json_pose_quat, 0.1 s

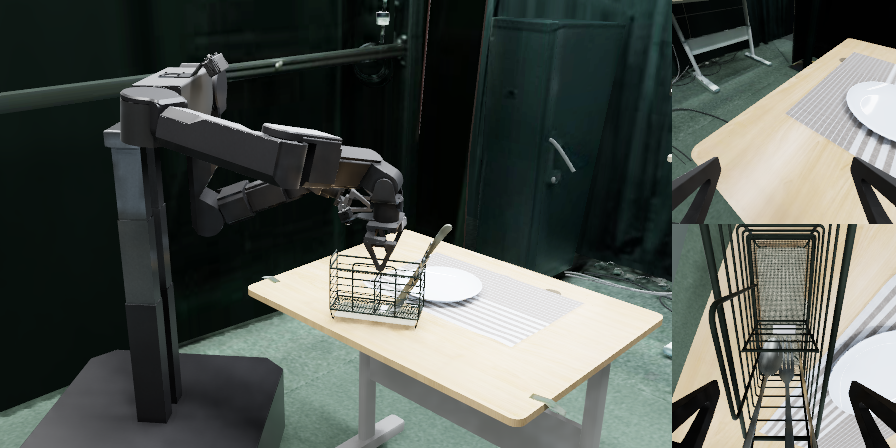R 507 -198 152, -1 0 -100, 16 99 0, 99. L 450 221 139, 93 -3 -36, -2 -100 2, 99. Camera 560 -1767 802, -10 93 -34, 99 10 0
{"right": {"position": [0.507, -0.198, 0.152], "rotation": [0.005, -0.079, -0.997, -0.002], "gripper": 0.099}, "left": {"position": [0.450, 0.221, 0.139], "rotation": [0.015, 0.826, -0.003, 0.564], "gripper": 0.099}}

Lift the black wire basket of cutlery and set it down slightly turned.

{"right": {"position": [0.504, -0.199, 0.126], "rotation": [0.012, -0.081, -0.997, -0.001]}}
